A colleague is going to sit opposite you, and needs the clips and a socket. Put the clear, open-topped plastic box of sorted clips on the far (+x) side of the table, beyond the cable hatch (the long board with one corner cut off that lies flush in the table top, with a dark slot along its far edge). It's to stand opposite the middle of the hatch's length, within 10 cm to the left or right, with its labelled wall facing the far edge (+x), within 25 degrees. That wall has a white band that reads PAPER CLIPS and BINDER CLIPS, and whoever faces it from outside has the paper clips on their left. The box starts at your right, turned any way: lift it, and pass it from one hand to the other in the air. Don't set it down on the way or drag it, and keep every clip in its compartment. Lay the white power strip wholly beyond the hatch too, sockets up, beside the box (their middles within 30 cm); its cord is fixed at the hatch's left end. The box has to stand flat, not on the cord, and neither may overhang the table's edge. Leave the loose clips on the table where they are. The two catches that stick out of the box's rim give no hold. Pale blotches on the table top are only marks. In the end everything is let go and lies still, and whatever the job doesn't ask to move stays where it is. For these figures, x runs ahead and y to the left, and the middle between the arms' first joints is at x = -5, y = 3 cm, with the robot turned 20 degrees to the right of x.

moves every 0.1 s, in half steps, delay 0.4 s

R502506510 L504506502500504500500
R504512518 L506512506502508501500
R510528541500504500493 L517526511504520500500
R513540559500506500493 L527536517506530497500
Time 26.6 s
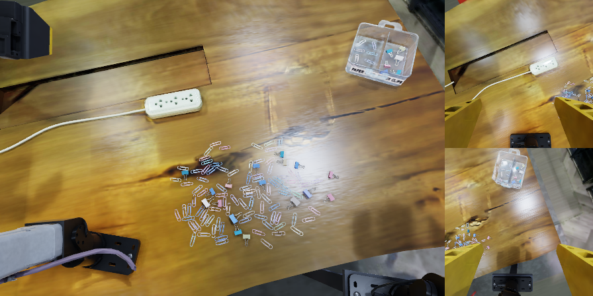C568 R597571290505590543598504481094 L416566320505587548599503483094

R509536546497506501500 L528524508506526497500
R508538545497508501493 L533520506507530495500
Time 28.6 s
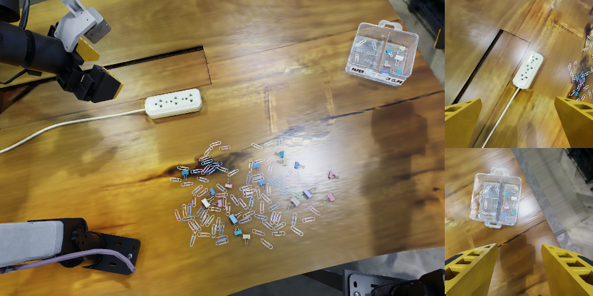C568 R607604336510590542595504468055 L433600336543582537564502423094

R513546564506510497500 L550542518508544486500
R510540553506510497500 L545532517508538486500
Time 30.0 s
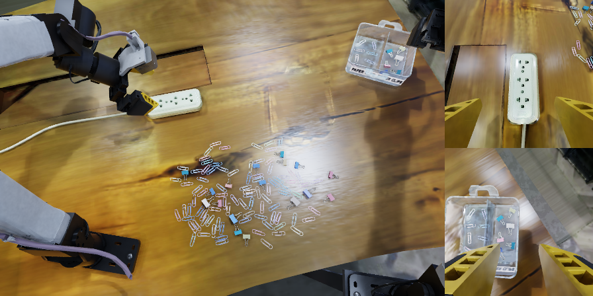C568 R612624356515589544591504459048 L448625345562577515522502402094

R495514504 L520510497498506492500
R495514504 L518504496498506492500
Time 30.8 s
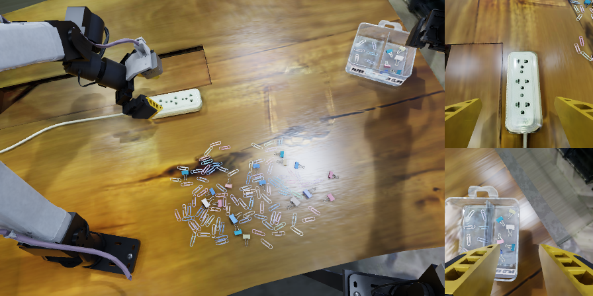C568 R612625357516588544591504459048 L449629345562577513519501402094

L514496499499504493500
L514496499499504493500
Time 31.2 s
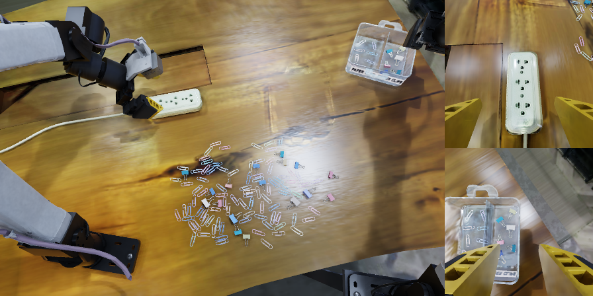C568 R611626357516589543591504458048 L450629345562577513519501402094

L514496499499504493500
L513494498499502493500
L509494500501502494500
L506494501
L504496502
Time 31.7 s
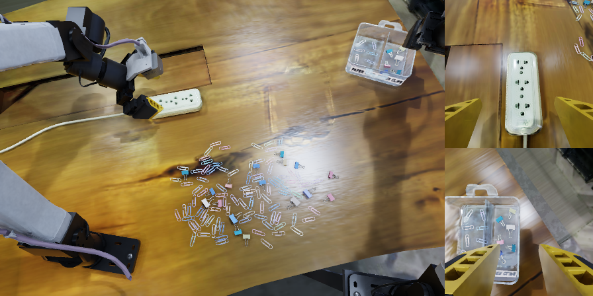C568 R611627357516589543591504458048 L450630345563577513519501402094

L504498502
hold
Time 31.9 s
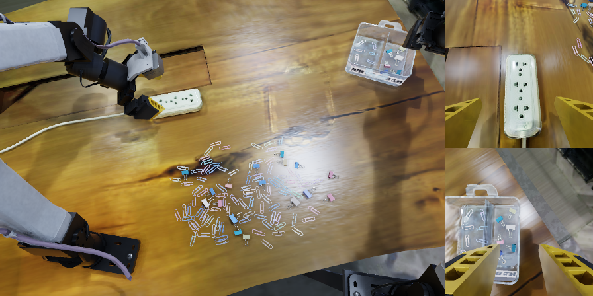C568 R611627357516589543591504458048 L451630344564576512518500402094

hold
hold
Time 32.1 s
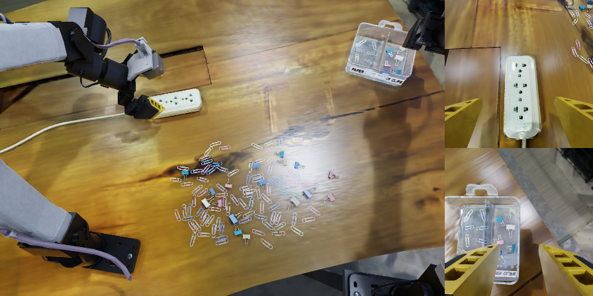C568 R611627357516589543591504458048 L451629344565575512518500402094

hold
R500506500 L504504500
R501512503 L506512501
R500528504 L514528496
R502542505500502500500 L518546492
R500556504 L521558486493498501500
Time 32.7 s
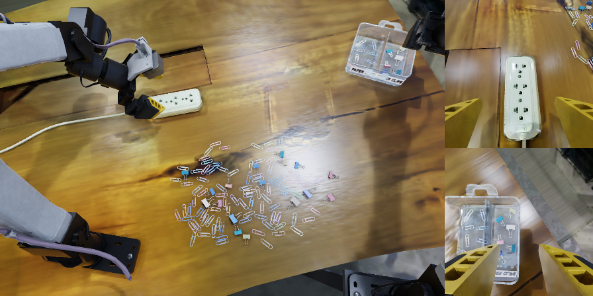C568 R611627357516589543591504458048 L451629345565575512517501402094

R500562504 L520562488490496502500
R502552505497504501500 L516554488490494502500
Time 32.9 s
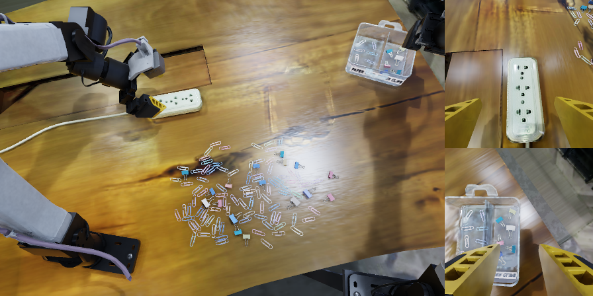C568 R611627358516588544591504458048 L452629346565574514517503401094

R503542504 L511546492492494502500
R503526504 L504534493492494502500
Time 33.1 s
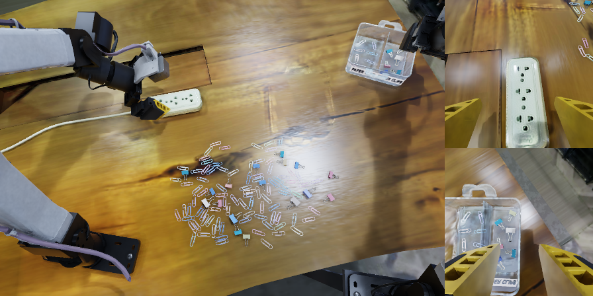C568 R612631359517588545591504458048 L454633346566574514515505401094

R504516502 L500526496494494503500
R502508501 L497516496494494503500
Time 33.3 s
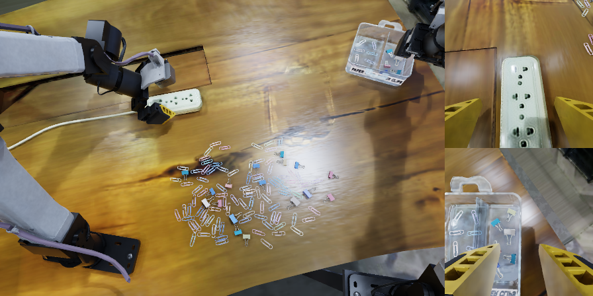C568 R612635359517588544591504458048 L456637345566574513515504401094

R502504501 L497514494494494503500
R503504499500500500460 L495514493494496503460
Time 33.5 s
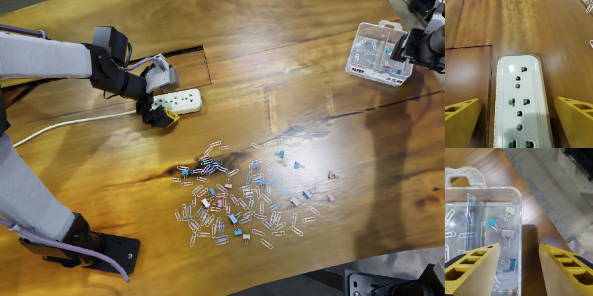C568 R612639360517588544590504457048 L458641345566574513515503401094

R503502499500500500460 L495514493495496504460
R501502498498500499473 L492514494495496504460
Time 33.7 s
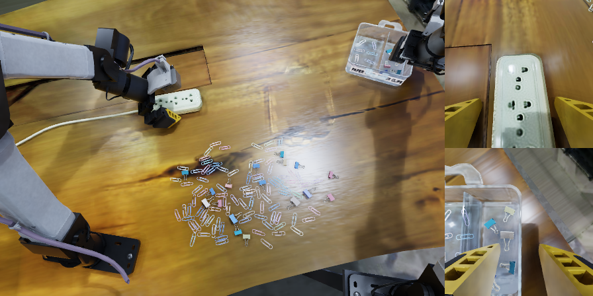C568 R612641360517588544590504457048 L458642345567573513516503401094

R501502498497500501491 L491514495494496506460
L491514495494496506460
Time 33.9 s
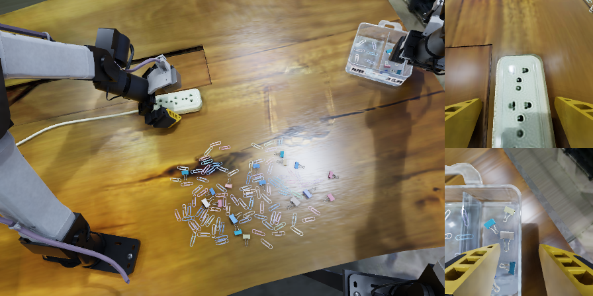C568 R612641360517588544590504457038 L458642345567573513516502401084

L491514495496496507460
L491514495496496507490
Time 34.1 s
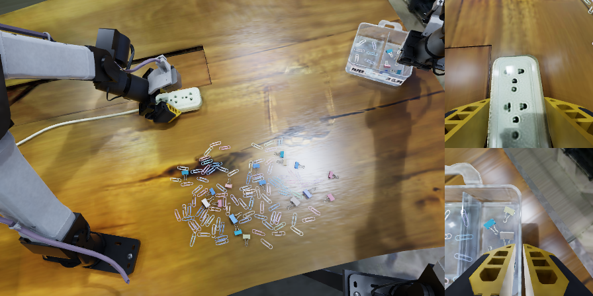C568 R612641360517588544590504457008 L459642345567573513516502401062

R502492501 L491504495494496506490
R502482501 L491494495494496506490
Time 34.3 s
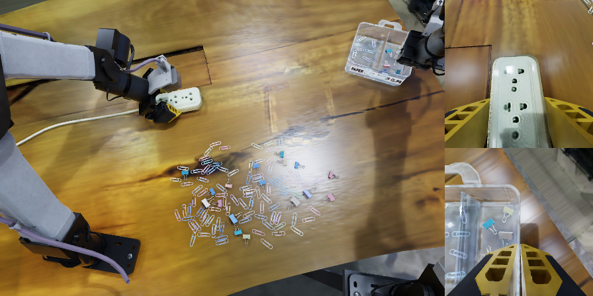C568 R612641360517588544590504457002 L459642345567573513516502401062

R501460503 L490468497497496505490
R503436506 L488440501499496506490
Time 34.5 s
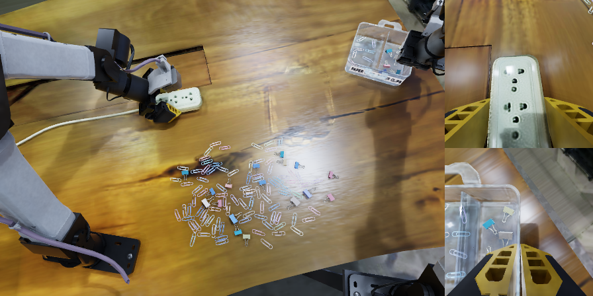C568 R612641360517588544590504457002 L459642345567573513516502401062

R495414509507496499498 L474420515503488506490
R487392516513492498498 L461402543513482505490
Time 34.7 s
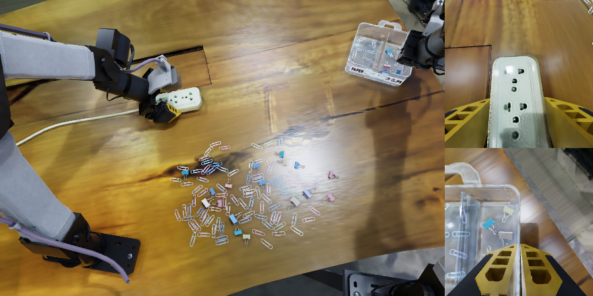C568 R612641360517589543590504457002 L459642345567573513516502401062

R466392513515482497498 L441408564516472504490
R448388513520474497498 L418426572514464503490
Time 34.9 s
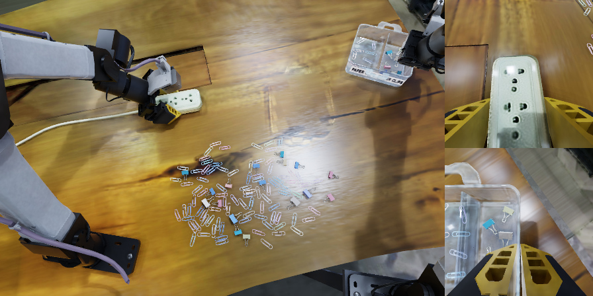C568 R611640359516590540590503457002 L459642344567573511516500401062

R448392513522472498498 L422448560512466504490
R436410500519468499498 L419458554509464505490
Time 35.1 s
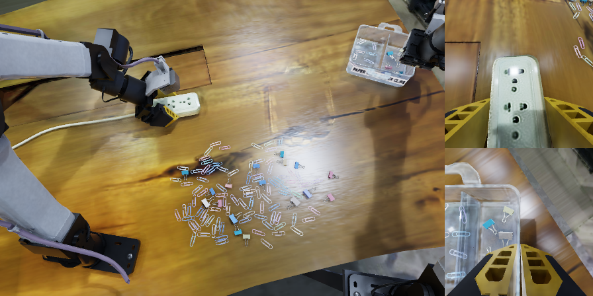C568 R611638356515592536590502457002 L458639340566575507517494402062

R430432492515464501498 L418460556509462505490
R424444489512462502498 L413458560509462505490
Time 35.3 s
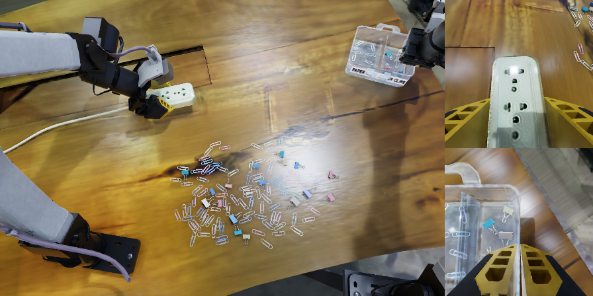C568 R609636356514592536591501459002 L454634344566574512522497403062

R419442491512458502498 L408458562511460506490
R416436491515458501498 L406460565511458506490
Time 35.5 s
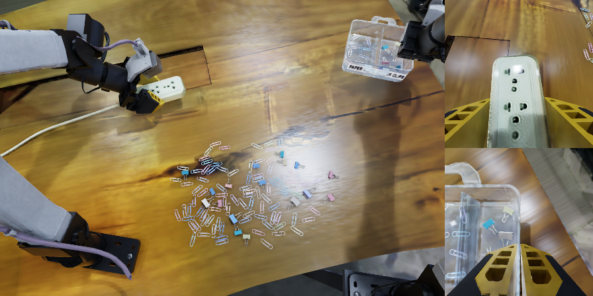C568 R606632357513591539593502464002 L449633346565575517529497404062

R420432493517460502498 L408462562511460506490
R418434492517458502498 L405464563508458506490
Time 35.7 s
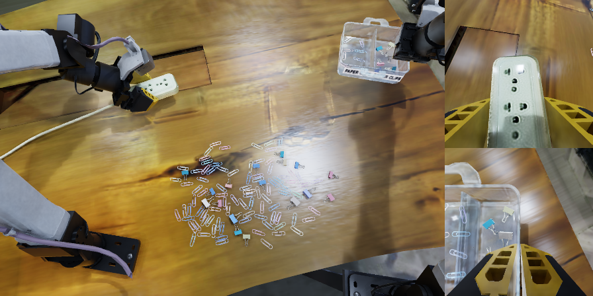C568 R600631355510591539596502472002 L442633348563575522538495408062

R416436491516458504498 L403468562506458506490
R420440489516460504498 L404472560506460506490
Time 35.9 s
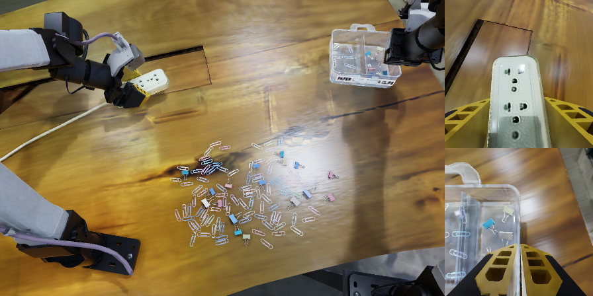C568 R594631353506592539598502481002 L436632351560575528546496411062

R417440490516458504498 L401480558504458505490
R415440489515458506498 L399482557503456504490
